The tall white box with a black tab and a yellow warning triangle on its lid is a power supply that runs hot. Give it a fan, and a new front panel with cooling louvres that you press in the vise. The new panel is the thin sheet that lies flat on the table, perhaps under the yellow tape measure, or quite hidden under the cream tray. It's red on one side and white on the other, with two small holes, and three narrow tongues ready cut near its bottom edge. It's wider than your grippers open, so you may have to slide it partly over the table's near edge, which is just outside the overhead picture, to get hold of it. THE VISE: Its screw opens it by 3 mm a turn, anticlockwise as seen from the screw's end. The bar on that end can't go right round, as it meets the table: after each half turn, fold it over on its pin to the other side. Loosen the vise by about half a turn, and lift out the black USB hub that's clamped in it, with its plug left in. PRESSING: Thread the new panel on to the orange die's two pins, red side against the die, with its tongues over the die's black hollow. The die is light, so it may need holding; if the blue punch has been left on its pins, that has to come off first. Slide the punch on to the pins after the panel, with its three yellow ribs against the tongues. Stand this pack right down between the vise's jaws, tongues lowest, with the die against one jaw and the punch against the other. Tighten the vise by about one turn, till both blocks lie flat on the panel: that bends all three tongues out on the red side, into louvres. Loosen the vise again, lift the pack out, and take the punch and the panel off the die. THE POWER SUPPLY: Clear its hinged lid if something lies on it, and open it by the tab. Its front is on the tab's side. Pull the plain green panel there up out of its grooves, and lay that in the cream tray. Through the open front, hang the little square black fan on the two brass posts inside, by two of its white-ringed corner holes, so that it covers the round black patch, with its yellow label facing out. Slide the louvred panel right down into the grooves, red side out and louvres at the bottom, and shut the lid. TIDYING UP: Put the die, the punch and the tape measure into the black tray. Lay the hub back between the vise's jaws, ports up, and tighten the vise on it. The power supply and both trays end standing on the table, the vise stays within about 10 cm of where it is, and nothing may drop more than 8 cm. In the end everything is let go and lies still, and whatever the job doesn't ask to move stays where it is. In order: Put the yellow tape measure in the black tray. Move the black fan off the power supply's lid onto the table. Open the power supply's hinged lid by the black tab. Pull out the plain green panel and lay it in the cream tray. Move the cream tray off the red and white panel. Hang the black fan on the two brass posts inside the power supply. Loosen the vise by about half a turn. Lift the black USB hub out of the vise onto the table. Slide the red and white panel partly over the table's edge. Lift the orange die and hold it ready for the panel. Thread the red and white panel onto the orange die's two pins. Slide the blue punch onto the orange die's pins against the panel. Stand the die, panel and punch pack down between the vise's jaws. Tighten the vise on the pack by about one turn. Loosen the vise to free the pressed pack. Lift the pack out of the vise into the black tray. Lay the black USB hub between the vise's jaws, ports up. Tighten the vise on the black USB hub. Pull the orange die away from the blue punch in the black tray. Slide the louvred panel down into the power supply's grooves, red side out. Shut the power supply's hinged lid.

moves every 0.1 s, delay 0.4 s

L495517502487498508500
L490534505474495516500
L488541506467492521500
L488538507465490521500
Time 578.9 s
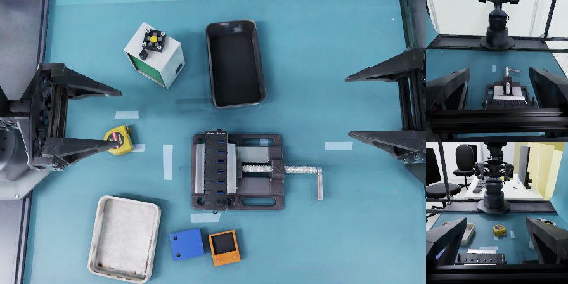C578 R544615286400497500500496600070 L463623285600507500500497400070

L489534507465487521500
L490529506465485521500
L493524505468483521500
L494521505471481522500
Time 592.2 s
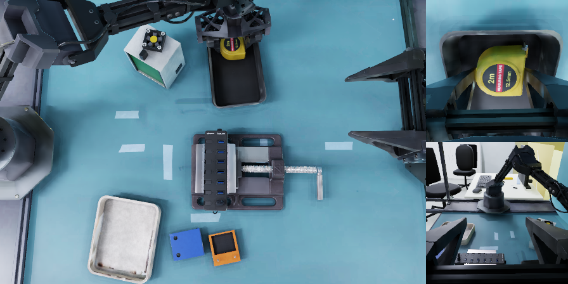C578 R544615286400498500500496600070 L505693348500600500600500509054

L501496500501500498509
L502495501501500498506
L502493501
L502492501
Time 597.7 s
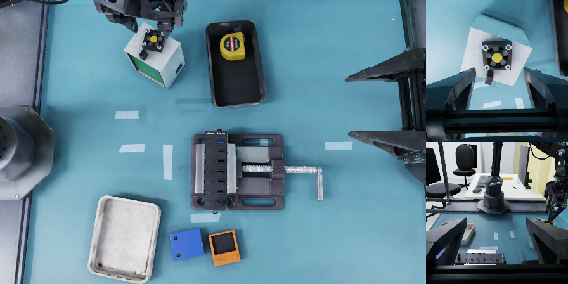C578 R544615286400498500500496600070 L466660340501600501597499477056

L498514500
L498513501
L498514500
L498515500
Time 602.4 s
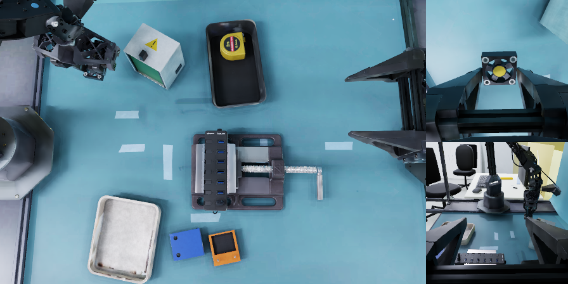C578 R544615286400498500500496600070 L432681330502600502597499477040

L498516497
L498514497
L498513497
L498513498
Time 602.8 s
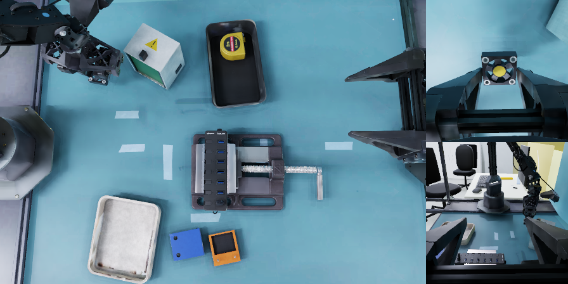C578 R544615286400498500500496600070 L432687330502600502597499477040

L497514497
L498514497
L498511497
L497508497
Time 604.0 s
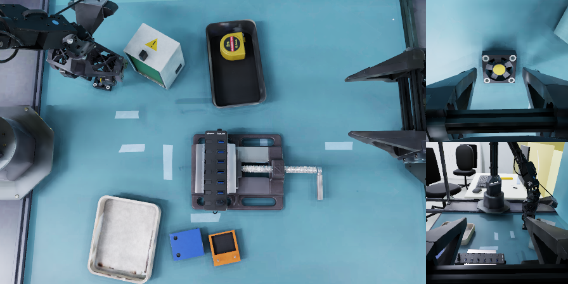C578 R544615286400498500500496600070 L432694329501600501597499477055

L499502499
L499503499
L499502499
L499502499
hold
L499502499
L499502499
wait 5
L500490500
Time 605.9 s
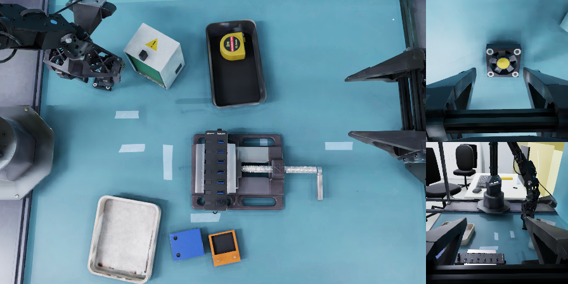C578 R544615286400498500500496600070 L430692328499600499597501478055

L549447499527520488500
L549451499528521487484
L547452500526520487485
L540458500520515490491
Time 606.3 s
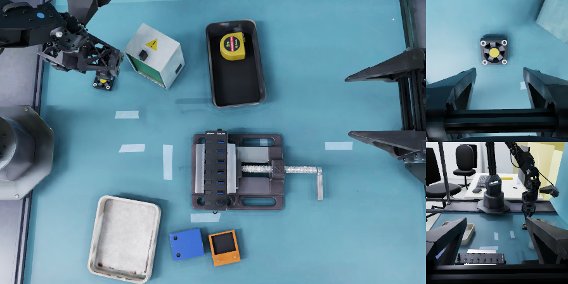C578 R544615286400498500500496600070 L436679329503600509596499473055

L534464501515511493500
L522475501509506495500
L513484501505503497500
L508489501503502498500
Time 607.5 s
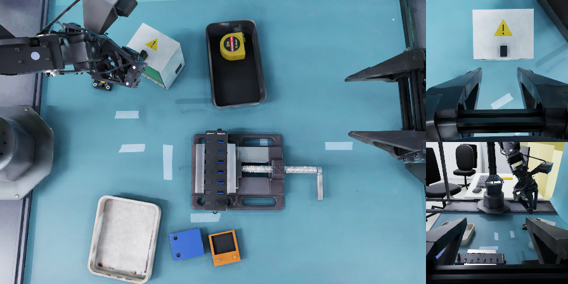C578 R544615286400498500500496600070 L456659328526587541584501446041

L505492501
L506492501
L505492500
L506492501
L506492500
L505491501
L506492500
L506492500
L506492501
L506492501
L506492501
L505493500
L506492500
L505493500
L505493500
L508500504
L511508508
L509508506
L506510507500499499500
L505512508
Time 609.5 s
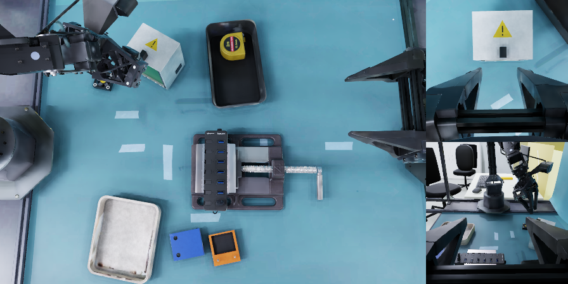C578 R544615286400498500500496600070 L457658328526587542584501446041

L505513509
L502509506
L501508505
L501508504
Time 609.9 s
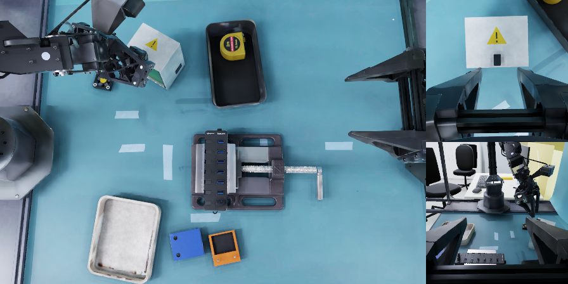C578 R544615286400498500500496600070 L460661329528586542584499445041

L501509505
L501509504
L501509505
L501508504
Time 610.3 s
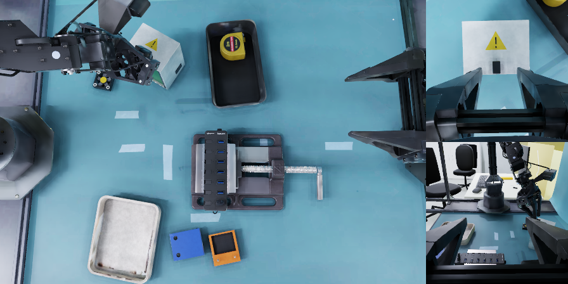C578 R544615286400498500500496600070 L461664331529586542584499445041

L500506503
L499503502
L498502502501499500460
L498502502501499500460
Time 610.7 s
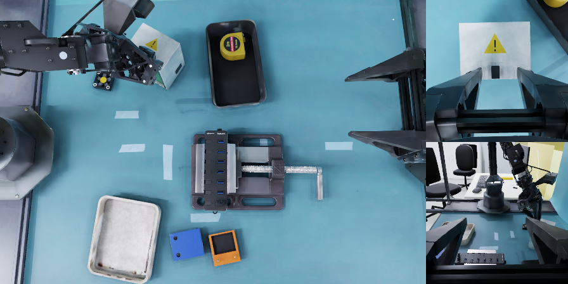C578 R544615286400498500500496600070 L462667332528586542584499445041

L499502501500500501473
L500501499500500501491
L500501500500500501491
L500501500500500501491
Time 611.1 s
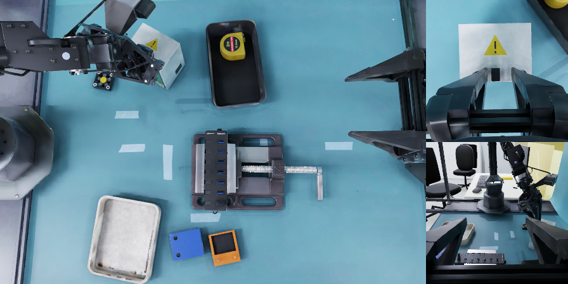C578 R544615286400498500500496600070 L462668333528586542584499446018

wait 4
L500495502491501506491
L500490503481501512491
L502485505475499514490
L504482506473498514490
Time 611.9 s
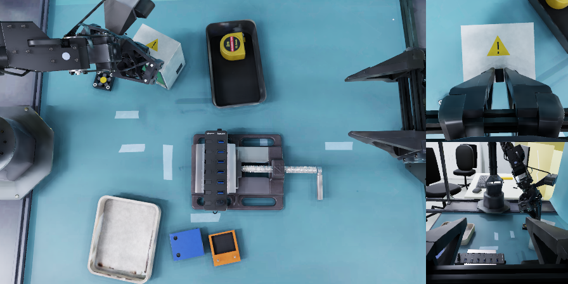C578 R544615286400498500500496600070 L462668333528586543584499446010

L505482508473498514490
L506482509473498514490
L507484511474498514490
L507484512474499514490
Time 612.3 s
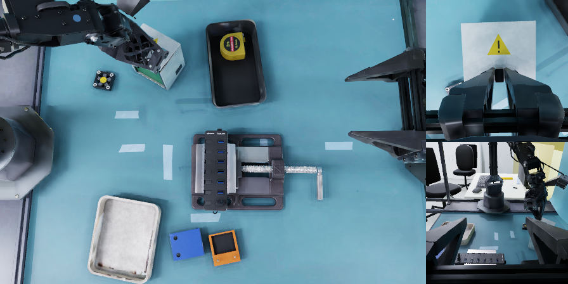C578 R544615286400498500500496600070 L462666334514596523583501445010

L508485513474499514490
L509485514474499514491
L506489510484499508491
L503492505493500502491
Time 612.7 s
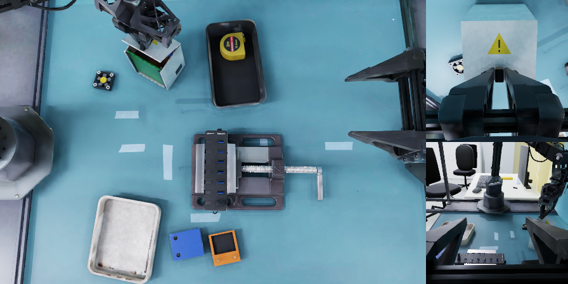C578 R544615286400498500500496600070 L464662336493599490584500446010

L502494503499500499514
L502495503501500498512
L502494502501500497510
L501492502501499497500
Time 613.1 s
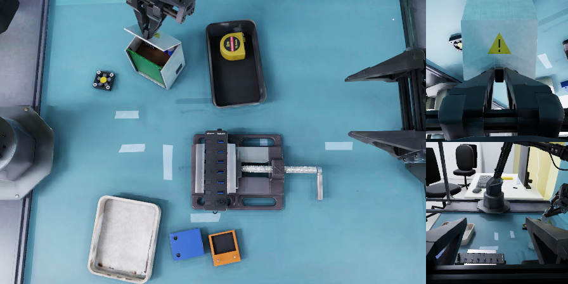C578 R544615286400498500500496600070 L465660339477591464585500447010

L500493502
L501492502501500497500
L501494502515500489500
L502493503530500480500
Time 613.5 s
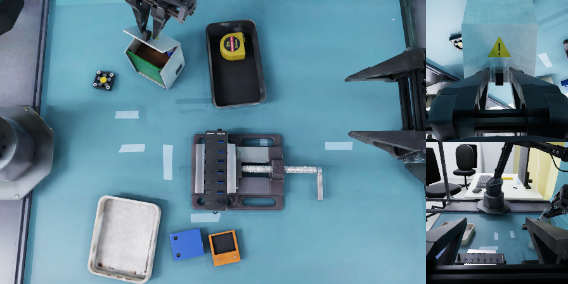C578 R544615286400498500500496600070 L466661339477590464585501447021

L502489501539500474500
L504487499541501472500
L502489500541501472500
L501490501542502473500
L502491500528502482478
L502492498513504491478
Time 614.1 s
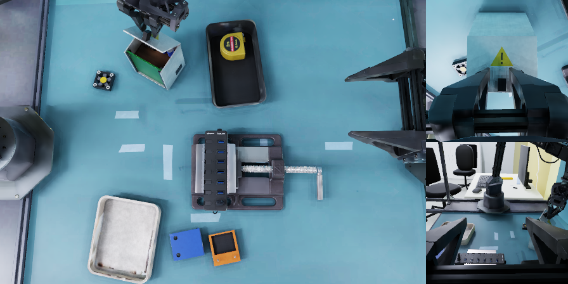C578 R544615286400498500500496600070 L466661341496600495585501448021

L500494500504502496490
L500494500502501497491
L500494500502501498491
L500494500501501498491
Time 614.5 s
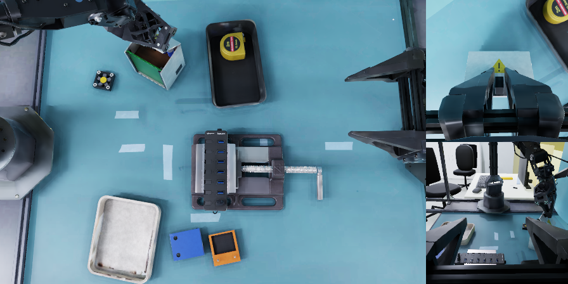C578 R544615286400498500500496600070 L467659341521592534585500447010

L504492506491501504491
L506491511480500511491
L510491516472499515491
L511491517470499516491
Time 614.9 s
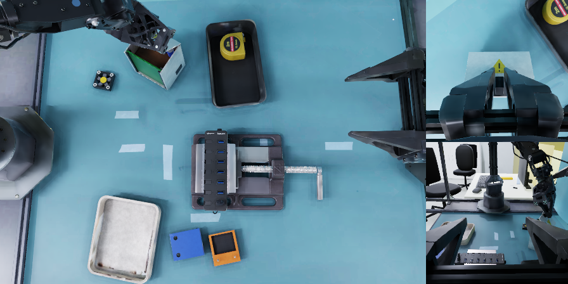C578 R544615286400498500500496600070 L467659341522591535585500447009

L510494518470498516491
L511496518470498516491
L510498518470499516491
L510500517470499517491
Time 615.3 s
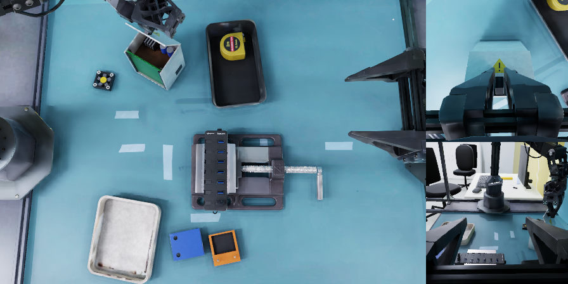C578 R544615286400498500500496600070 L469658344506599511584501445009

L506499511481500510491
L503496505492500503491
L501494502499500499521
L501493501500500498521
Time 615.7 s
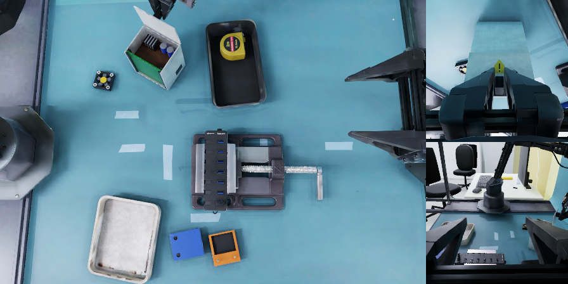C578 R544615286400498500500496600070 L472660349483595474585500447009

L500493502501499498517
L501491501501500497500
L501490501501500497500
L501490501501500497500
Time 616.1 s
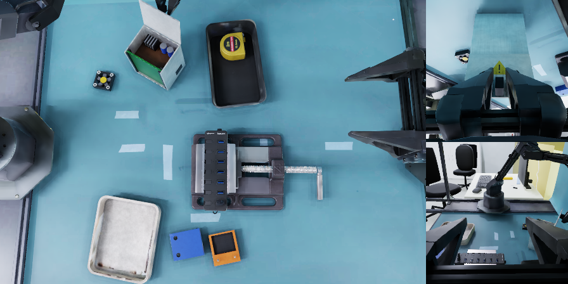C578 R544615286400498500500496600070 L473662351476589462585500447020

L500490502502499497500
L501490501501500497500
L501489501501500497500
L500489501501500497500
L501490501501500497500
L501490501502500497500
L501490501502500497500
L500489501501499497500
L500489500
L500489501501500497500
L500489501502500497500
L500490502502500497500
L500489501501500497500
L499489501
L499489501
L500489501
L500489501501500497500
L500489501501500497500
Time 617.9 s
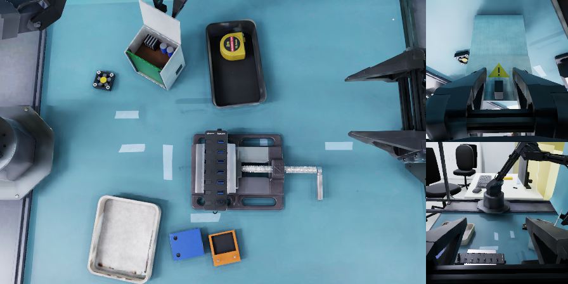C578 R544615286400498500500496600070 L473662351476589462585500447030

L500490501502500497500
L500489501501499497500
L500489501501500497500
L500489501
L500489501
L500489501
L500490501
L500489502502499497500
L500478501502500497500
L500467501502500497500
L500458501501500497500
L500456501502499497500
L493464491502511493500
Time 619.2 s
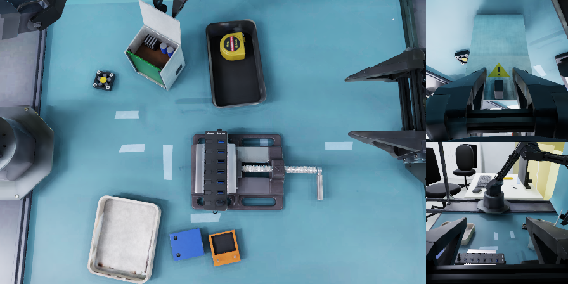C578 R544615286400498500500496600070 L473662351476589462585500447030

L486472480503524490500
L483477474505534486500
L486481471506539483500
L487487474506540483500
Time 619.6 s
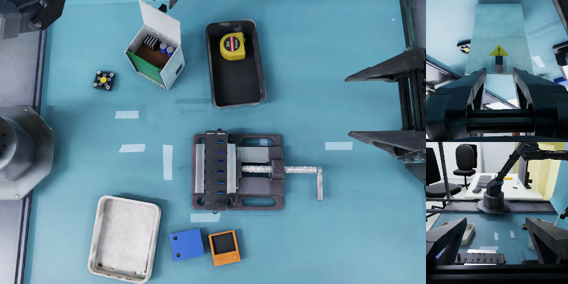C578 R544615286400498500500496600070 L473653351475589462584500445030

L486490476505540484500
L486495479505540484500
L488498480505540484500
L489503482505540483500
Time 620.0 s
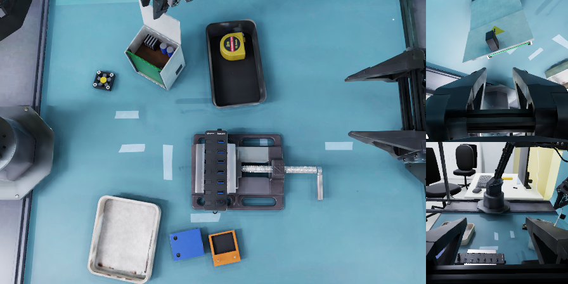C578 R544615286400498500500496600070 L469650343475593474553491416030

L491507482505540483500
L493515484505540484500
L494520485505540484500
L496526489503527488500
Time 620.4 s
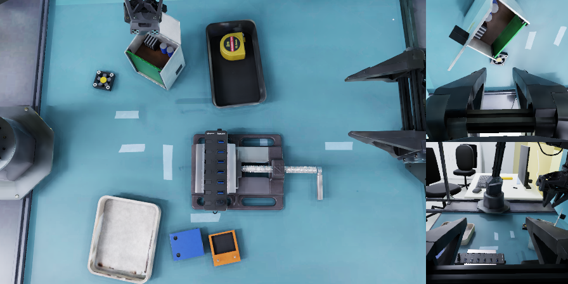C578 R544615286400498500500496600070 L465652336482598488503488401030

L498528493502514492500
L500518495501505495500
L501506497500502497500
L501498497
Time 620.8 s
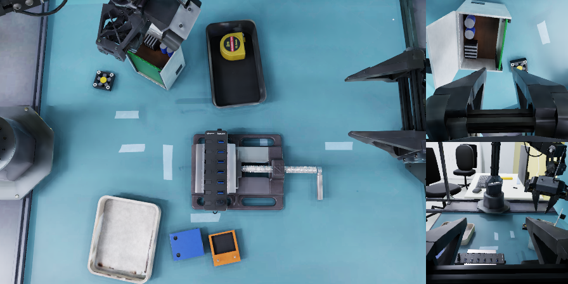C578 R544615286400498500500496600070 L462659330495600497454495411030

L501497497
L501497497
L500497497
L500497497
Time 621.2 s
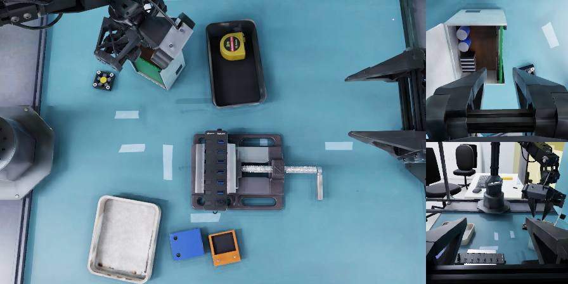C578 R544615286400498500500496600070 L461666329499600499447498415030

L500496498
L501495498
L501496498
L501495498
L501496498
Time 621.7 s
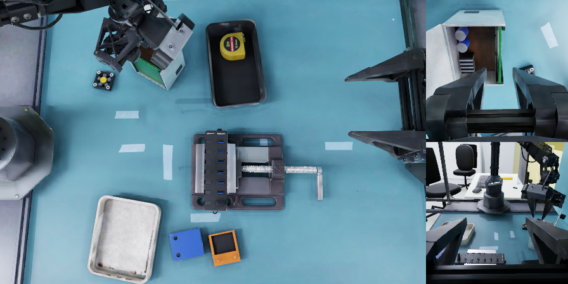C578 R544615286400498500500496600070 L461666329499600498447498415030

L501496498
L501496498
L501496498
L501496498
L501495498
L501495499
L500496498
L501496498
L501496499
L501496498
L501496498
L501496499
L501495499
L501504498
L502513497
L501511498
L501513497
L501514497
L501515497
L501510497
L501508497
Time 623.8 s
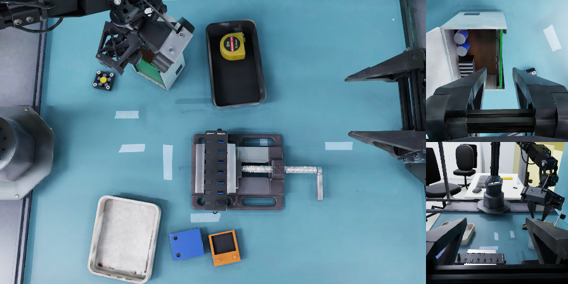C578 R544615286400498500500496600070 L461669329500600499447499415030

L501508497
L501509497
L501509497
L501509497
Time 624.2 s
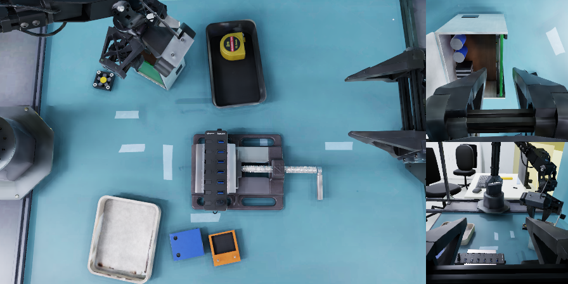C578 R544615286400498500500496600070 L462673329500600499447499415030

L500507498
L501504498
L501502498
L500501497500500499470
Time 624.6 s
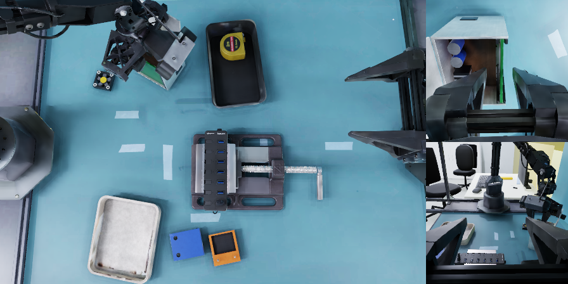C578 R544615286400498500500496600070 L462676329500600499447499415030

L500501497500500499470
L500500497500500499483
L501499498
hold
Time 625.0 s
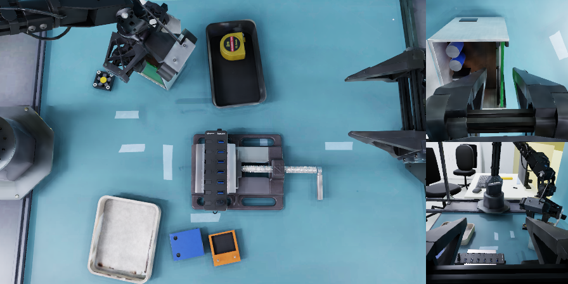C578 R544615286400498500500496600070 L462677329500600499447499415024

hold
L501499498
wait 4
L501499498
L501499498
hold
L500488499
L500476499
L501466499
L502460499
L503458500
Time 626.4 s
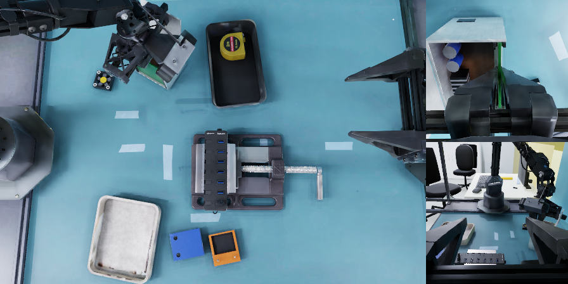C578 R544615286400498500500496600070 L462677328500600499447499415003

L503458501
L503458501
L504458501
L503458500
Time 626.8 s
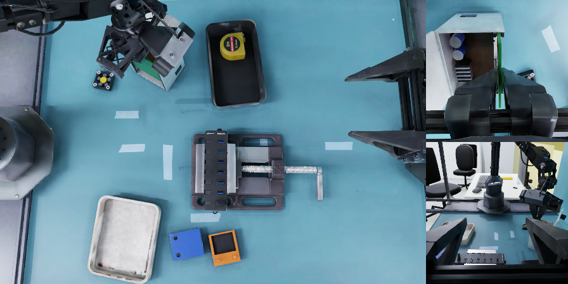C578 R544615286400498500500496600070 L461669328499600498447498416003

L503459500
L503470501
L503481501
L503488501
